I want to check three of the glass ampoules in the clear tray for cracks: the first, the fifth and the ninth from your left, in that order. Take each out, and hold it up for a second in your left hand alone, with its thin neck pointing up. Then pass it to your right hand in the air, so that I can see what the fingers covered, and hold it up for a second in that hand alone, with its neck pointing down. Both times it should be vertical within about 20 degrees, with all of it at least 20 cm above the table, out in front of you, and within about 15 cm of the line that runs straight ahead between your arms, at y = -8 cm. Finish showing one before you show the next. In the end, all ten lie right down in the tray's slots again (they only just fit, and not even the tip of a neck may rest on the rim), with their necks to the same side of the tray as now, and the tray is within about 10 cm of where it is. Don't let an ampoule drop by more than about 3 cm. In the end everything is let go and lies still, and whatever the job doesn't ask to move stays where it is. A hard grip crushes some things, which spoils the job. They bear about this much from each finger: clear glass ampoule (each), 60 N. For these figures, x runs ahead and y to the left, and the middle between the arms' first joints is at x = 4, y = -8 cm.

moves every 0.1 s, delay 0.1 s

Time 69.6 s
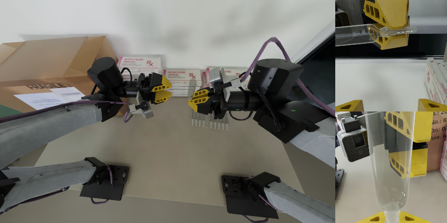C562 R518569297405525519524515596007 L502565305600502495498600498039

R551551504458531468500
R554567501449536463500
R555579499442540459500
R554586496438543457500
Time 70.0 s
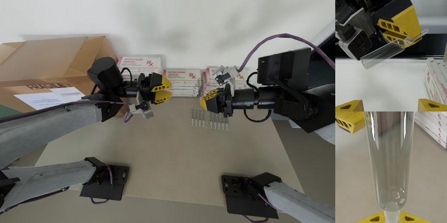C562 R529578301423556530554533578007 L502565305600502495498600498039

R553585491438544456500
R548578486442543458500
R543570484446541459500
R537559483453537463500
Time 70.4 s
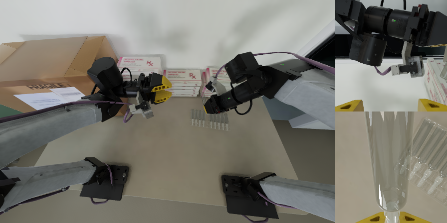C562 R541603304462592508590534526007 L502565305600502495498600498039

R532551483458533467500
R527540481468525474500
R522533481475519480500
R518523482484512487500
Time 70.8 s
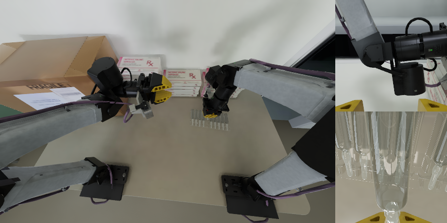C562 R547620304488597480599510489007 L502565305600502495498600498039

R515518486490507492500
R513513487493504495500
R511513487493503496500
R511512486493503496500
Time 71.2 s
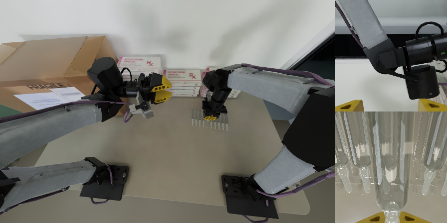C562 R548625303492597475599504483007 L502565305600502495498600498039

R510510486493502496500
R510509486493502497500
R510507485492502497500
R510507485492502497500
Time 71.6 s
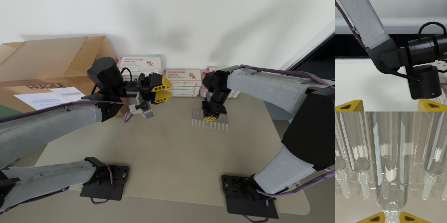C562 R548626304492597476598504483007 L502565305600502495498600498039

R511507484492502497500
R509506486493502497500
R507502489494501497500
R503500494497501498500
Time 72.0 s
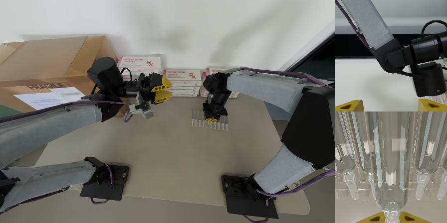C562 R550628301494596471598501481007 L502565305600502495498600498039

R502499496
R501499499
hold
hold
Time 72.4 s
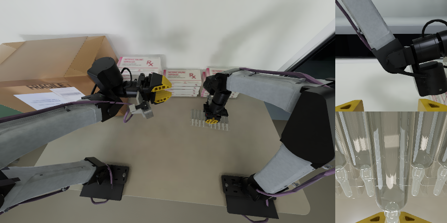C562 R551628300495595470598499481007 L502565305600502495498600498039

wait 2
R500503499
R500507498
R499509499
R498509503
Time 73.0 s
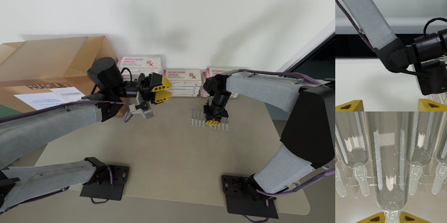C562 R552629298496594467598498481007 L502565305600502495498600498039

R497508506503500501500
R497508506503500501500
R497509506
R497509505
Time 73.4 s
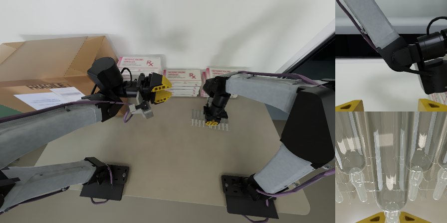C562 R552630298495595468598498480007 L502565305600502495498600498039

R498509506
R498509507
R499509509
R500508511
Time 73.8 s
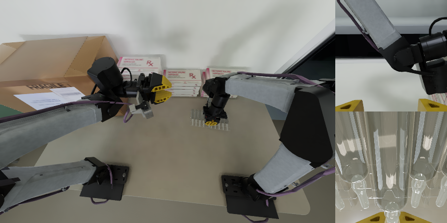C562 R551632299495595469598499480007 L502565305600502495498600498039

R500505513
R500502517
R500502515503499501500
R499502511504499501500
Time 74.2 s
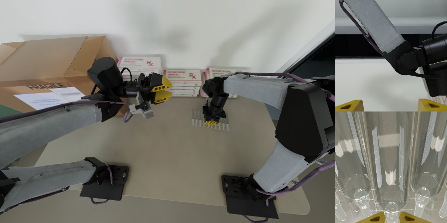C562 R552633300495595468598498479007 L502565305600502495498600498039

R499504508505498500500
R499506508507498500500
R499507506507498500500
R498508506509498500500
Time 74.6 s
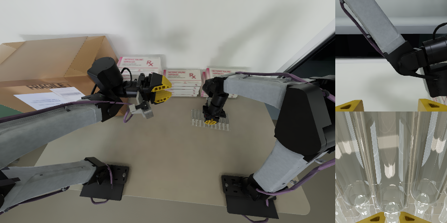C562 R552635301495595470598498479007 L502565305600502495498600498039

R498505506508498500500
R499503507506499500500
R499501507505499499500
R499500507505499499500
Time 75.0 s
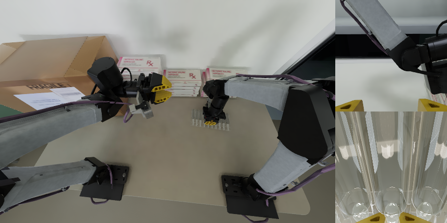C562 R552636301495596472598499479007 L502565305600502495498600498039

R498500506504499499500
R499500506504499499500
R499500506504499500500
R498500506504499500500
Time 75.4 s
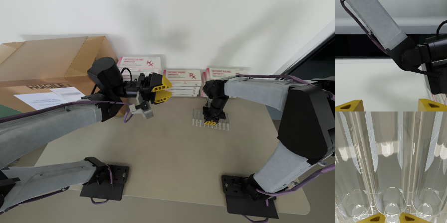C562 R552636301496596473598499479007 L502565305600502495498600498039

R498499505503499501500
R498499505
R498499505
R498499504
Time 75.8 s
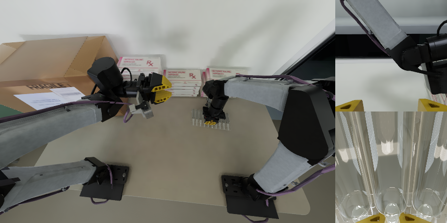C562 R553636302496597475598498480007 L502565305600502495498600498039

R498499503
R498499502
R499499500
R499498499
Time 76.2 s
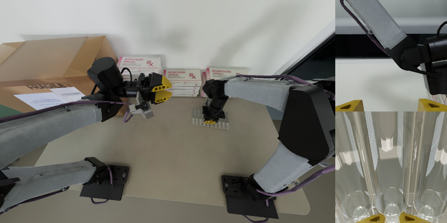C562 R552636303496597477598499480007 L502565305600502495498600498039

R499499498
R499498498
R499498498
R499498498
R499499498
R499499498
R500499499
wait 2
R500499499499500500507
R500499499499500500507
R500499499500500500505
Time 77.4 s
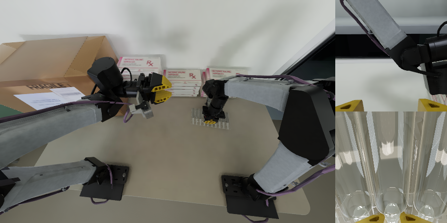C562 R552636303496597477598499480010 L502565305600502495498600498039

hold
hold
hold
R500493500
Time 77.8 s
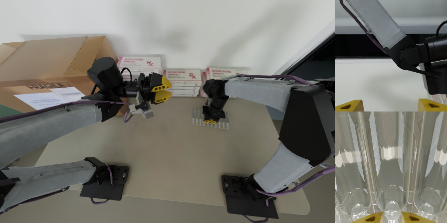C562 R552636303496597477598500480012 L502565305600502495498600498039

R499484501
R500478502
R500475502
R509470497501500499500
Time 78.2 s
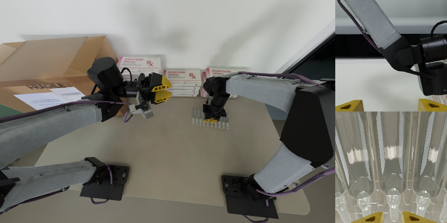C562 R552632304496597477598500480012 L502565305600502495498600498039

R516465494501500499500
R530464490502500498500
R542466490503501498500
R550484488503501497500
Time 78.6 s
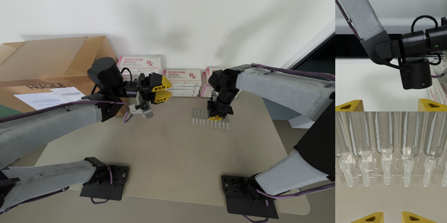C562 R557619302494598482598503480012 L502565305600502495498600498039

R552503484501500497500
R539525485499498496500
R527535494501497497500
R514534503504497498500
